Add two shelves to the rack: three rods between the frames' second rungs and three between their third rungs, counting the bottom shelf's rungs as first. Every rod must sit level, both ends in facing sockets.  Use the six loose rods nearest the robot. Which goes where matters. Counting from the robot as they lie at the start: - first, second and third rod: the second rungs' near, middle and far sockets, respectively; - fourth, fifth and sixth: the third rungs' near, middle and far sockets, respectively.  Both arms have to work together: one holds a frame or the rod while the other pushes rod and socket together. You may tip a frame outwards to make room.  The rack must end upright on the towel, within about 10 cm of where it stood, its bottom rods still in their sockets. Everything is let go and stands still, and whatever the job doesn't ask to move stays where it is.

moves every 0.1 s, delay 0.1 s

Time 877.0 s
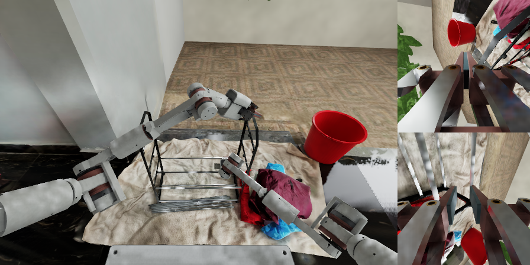C545 R531714404517573566499433574020e582644291 L551619391572557540449582474000e422611321 E500545

hold
L494507502499498501500e497503499
L478524509498494501500e487514494
L456547516497489501500e472529487
L435570516495484502500e458541478
L418587510495482503500e447548468
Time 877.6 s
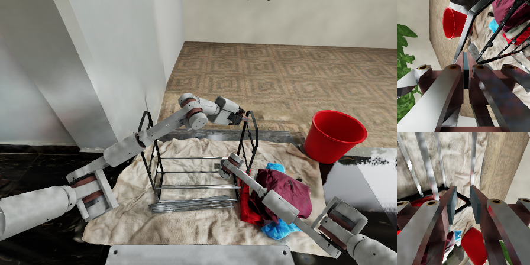C545 R531714404517573566499433574020e582644291 L534635397564560548454580462000e411621315 E500545

L405596499495481504500e438550456
L395600485495480504500e432547446
L393597468496480505500e428540437
L395589453496482505500e428530432
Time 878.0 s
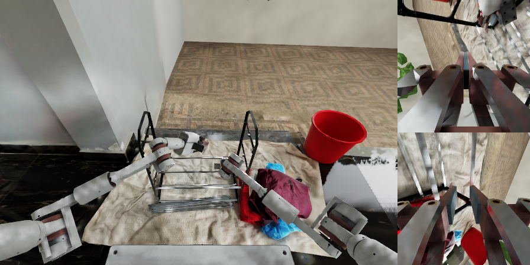C545 R531714404517573566499433574020e582644291 L491675393543566561464575444000e385638295 E500545

L403576441497486504500e430519430
L413562435497489504500e434508432
L427547432498492504500e442498438
L441533437499494503500e450491447
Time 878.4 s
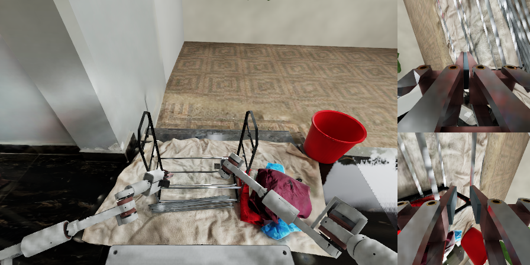C545 R531714404517573566499433574020e582644291 L454700368529569566472572437000e358644269 E500545

L455523445498496501500e459488458
L470514458e471488470
L483508475499499501500e483492483
L493503490e495497494
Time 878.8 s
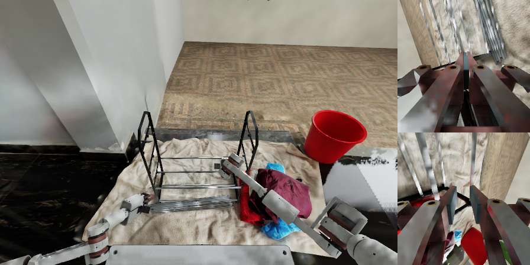C545 R531714404517573566499433574020e582644291 L440707350525571566474571434000e345640255 E500545

L499500498
hold
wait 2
L502506500496497500536
L504512500493494501536
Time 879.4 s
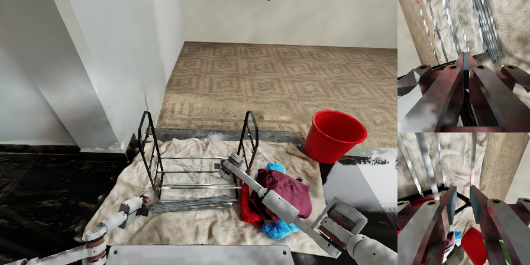C545 R531714404517573566499433574020e582644291 L440707350523573565475569432007e346641254 E500545

L506512501492494501529e529520495
L505508501495496501510e526518487
L505509500494495500500
L504513500492494501500
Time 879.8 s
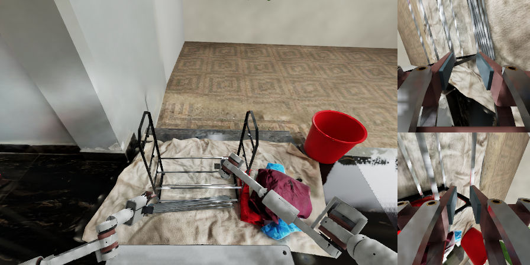C545 R531714404517573566499433574020e582644291 L442713349517580558480561423035e356647253 E500545

L506511502492494501500e531515499
L505508501495496500500e526514492
L505509500494495499500
L504513499492494501500
